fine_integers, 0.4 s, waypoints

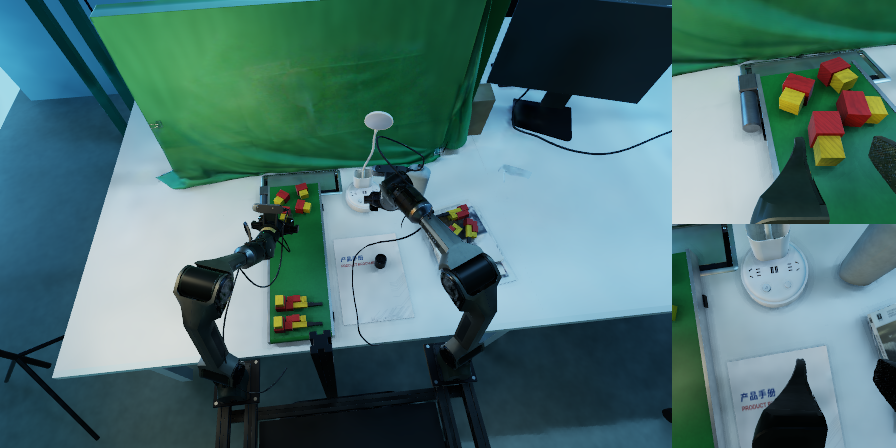R 402 -169 192, 39 -8 -92, -15 -99 2, 60. L 459 160 89, 83 -18 -53, -20 -98 1, 57. Camera -173 15 1040, 53 -3 -85, -8 -100 -2
40192,-16912,19223,30205,-2194,6221,6033,45911,16010,8850,26470,-2644,14582,5726

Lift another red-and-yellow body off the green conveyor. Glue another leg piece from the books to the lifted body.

43127,-31486,19504,26055,-12696,7318,6038,46645,15752,10034,26181,-2806,15195,5794
